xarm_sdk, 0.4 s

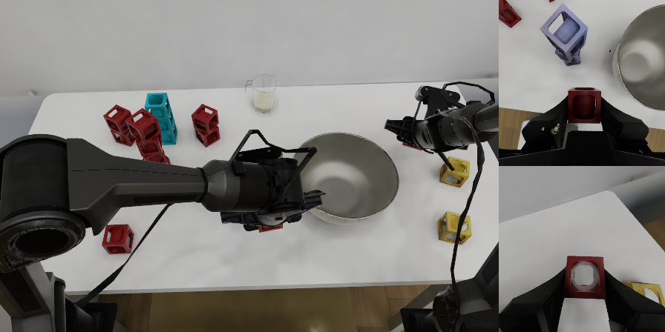R 419 -367 74, 63 -20 -75, -35 -93 -4, 45. L 192 -22 118, 35 2 -94, 18 -98 4, 44. Camera -123 0 695, 59 2 -81, 1 -100 -2
right.set_servo_cartesian([418.9, -367.0, 74.2, -176.7, -41.4, -22.9])
right.set_gripper_position(379)
left.set_servo_cartesian([191.5, -22.2, 117.6, 177.3, -20.0, 11.2])
left.set_gripper_position(376)

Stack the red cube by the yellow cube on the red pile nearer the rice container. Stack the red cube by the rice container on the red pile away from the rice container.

right.set_servo_cartesian([436.5, -317.4, 100.7, -171.4, -43.1, -17.9])
right.set_gripper_position(167)
left.set_servo_cartesian([215.1, 0.3, 177.3, 175.6, -18.7, 12.9])
left.set_gripper_position(168)
